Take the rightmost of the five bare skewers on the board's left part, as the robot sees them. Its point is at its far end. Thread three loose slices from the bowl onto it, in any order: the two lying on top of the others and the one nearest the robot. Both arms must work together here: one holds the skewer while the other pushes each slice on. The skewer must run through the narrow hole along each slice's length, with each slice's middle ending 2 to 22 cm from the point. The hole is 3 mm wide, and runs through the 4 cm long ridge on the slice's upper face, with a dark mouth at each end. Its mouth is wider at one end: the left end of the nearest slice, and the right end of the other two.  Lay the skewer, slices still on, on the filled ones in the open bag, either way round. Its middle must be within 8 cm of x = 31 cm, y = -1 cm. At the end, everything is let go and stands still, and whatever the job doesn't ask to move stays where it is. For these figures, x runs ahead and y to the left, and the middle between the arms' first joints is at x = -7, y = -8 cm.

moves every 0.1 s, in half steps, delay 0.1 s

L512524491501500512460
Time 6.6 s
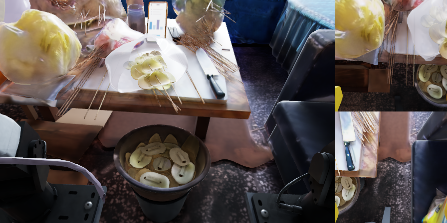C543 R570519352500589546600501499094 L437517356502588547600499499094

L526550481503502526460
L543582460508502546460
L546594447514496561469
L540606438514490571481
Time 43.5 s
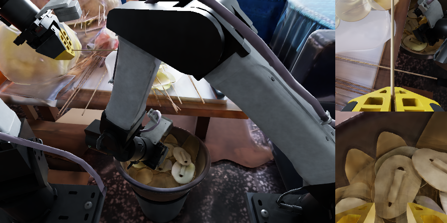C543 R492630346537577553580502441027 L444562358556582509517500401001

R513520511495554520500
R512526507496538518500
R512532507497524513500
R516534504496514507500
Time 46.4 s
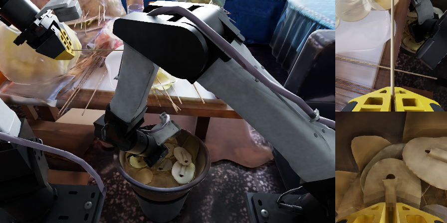C543 R495636349540581543564508424008 L444562358556582509517500401001

R509506496
R509506496
R503494495
R497482495498500501492
R496476491
R493472489498502501492
R493470487
R491468488
R485470491
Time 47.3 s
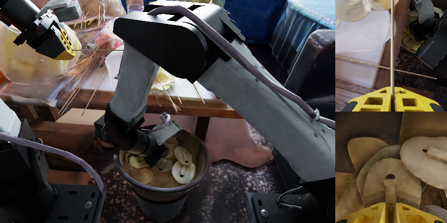C543 R496636348542581541564507423008 L444562358556582509517500401001

R484470494
R484470494
R482470494
R482470494
R482470494
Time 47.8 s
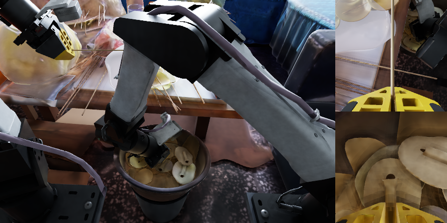C543 R496636348542581540563505423008 L444562358556582509517500401001

R480474501503498505492
R485478504505498503492
R490486503
R494494502
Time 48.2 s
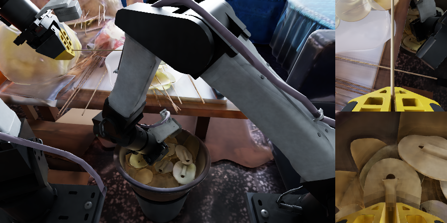C543 R495633348541582540562506422008 L444562358556582509517500401001

R495496503
R497496505
R497496505
R497496505
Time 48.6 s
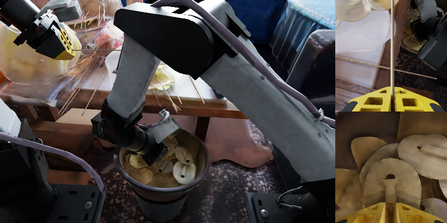C543 R495633347541582540563506423008 L444562358556582509517500401001

R497498503
R497498503
R497498503
R497498503
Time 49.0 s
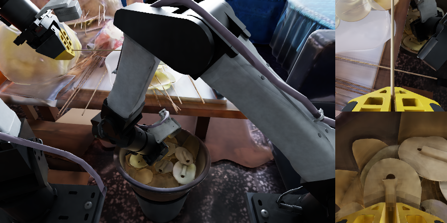C543 R494632348541581541563507423008 L444562358556582509517500401001

R496500501
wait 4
R495486503515492511492
R493474506532482521492
R504452474523472492492
R520442443506466453492
R511428433484460438492
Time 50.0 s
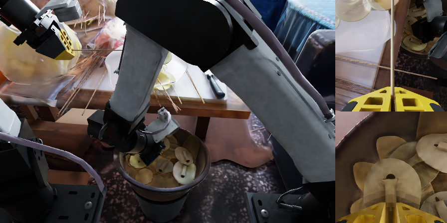C543 R493625344536576554572514432008 L444562358556582509517500401001

R487414443469458444492
R473392468462446475492
R471382477458434498492
R489370474452416513492
